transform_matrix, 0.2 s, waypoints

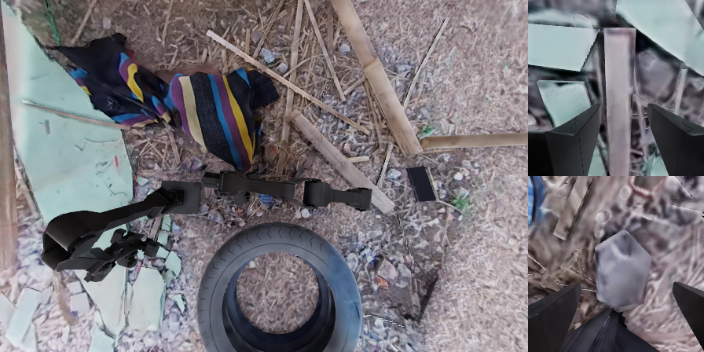R 58 118 44, -2 5 -100, -27 96 5, 80. L -186 532 27, 0 1 -100, 34 94 1, 41. Camera 53 4 834, 5 0 -100, 0 -100 0
right matrix: -0.964 -0.265 -0.016 0.058 -0.265 0.963 0.048 0.118 0.003 0.051 -0.999 0.044; gripper: 0.080
left matrix: -0.939 0.343 0.003 -0.186 0.343 0.939 0.011 0.532 0.000 0.011 -1.000 0.027; gripper: 0.041

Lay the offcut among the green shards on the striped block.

right matrix: -0.965 -0.263 -0.010 0.058 -0.263 0.964 0.050 0.117 -0.004 0.051 -0.999 0.036
left matrix: -0.937 0.350 0.004 -0.186 0.350 0.937 0.011 0.530 0.000 0.011 -1.000 0.019
